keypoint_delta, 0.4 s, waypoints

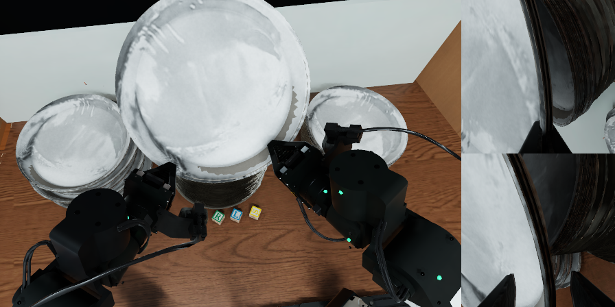R 72 433 228, -48 39 78, 50 86 -12, 38. L -114 439 201, 28 38 88, -36 89 -27, 4. Camera 912, -2 89 46, 100 2 0

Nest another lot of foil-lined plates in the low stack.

R500501500519532496482470504 L500500500502496501498504499
